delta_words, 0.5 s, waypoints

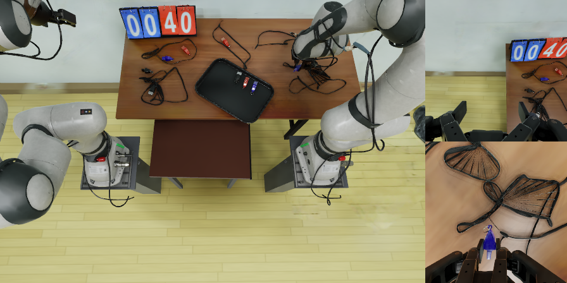R 428 985 693, 0 100 0, 70 0 -71, 24. L -505 649 619, -2 88 47, 100 1 1, 89. Camera 1048, 1 95 30, 100 -1 0

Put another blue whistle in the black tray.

R left 29 up 1 near 18 ccw 34 close 24
